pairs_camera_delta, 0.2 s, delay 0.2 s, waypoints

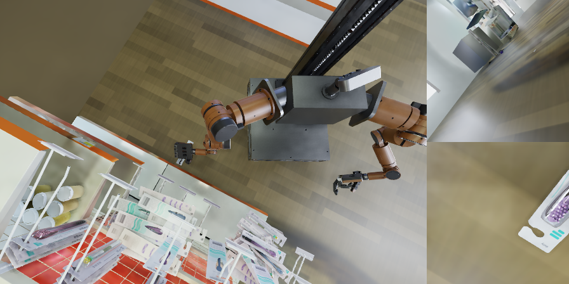R -257 91 1706, 10 -2 99, 79 61 -7, 37, tips -95 -77 146, -94 -113 150, -71 -131 148, -37 -90 44, -19 -109 35. L 1021 379 1500, 26 94 20, -96 26 5, 85, tips -95 67 155, -128 156 153, -104 176 151, -37 91 42, -19 109 35. Base. Head 24 29. Camera 1605, 0 -18 -98

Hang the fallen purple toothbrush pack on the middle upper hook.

R: position x=+1 y=+2 z=+2 rotation rx=+0.0 ry=+0.0 rz=+0.1 grip=-1 ring ring_x=-1 ring_y=+0 ring_z=-1 little little_x=+0 little_y=+0 little_z=-1 | L: position x=+0 y=+0 z=-1 rotation rx=+0.0 ry=+0.0 rz=-0.1 grip=-1 thumb thumb_x=+1 thumb_y=+0 thumb_z=+0 index index_x=+0 index_y=+0 index_z=+0 middle middle_x=+0 middle_y=+0 middle_z=+0 ring ring_x=+0 ring_y=+0 ring_z=+0 little little_x=+0 little_y=+0 little_z=+0 | base forward=+0 left=+0 turn_left=-0.1 | head pan=-0.2 tilt=-0.1
